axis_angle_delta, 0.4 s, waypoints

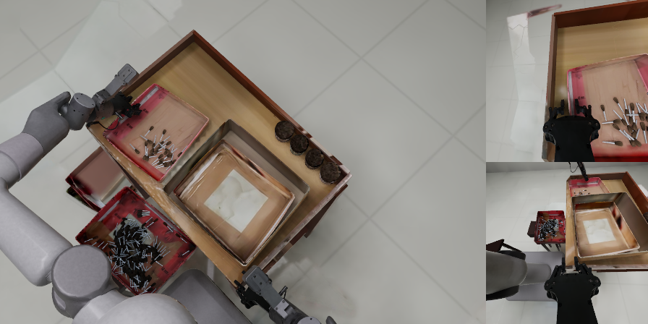R 247 18 141, -5 78 -63, 100 6 -1, 23. L 383 640 45, 59 12 -80, 6 -99 -11, 27. Camera 173 -54 1351, 23 23 -95, 71 -70 0

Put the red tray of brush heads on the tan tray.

right position: 0.0 0.0 0.0; gripper: 2.4
left position: -0.1 0.0 -1.9; rotation: -0.07 0.78 0.62 0.1; gripper: 0.0
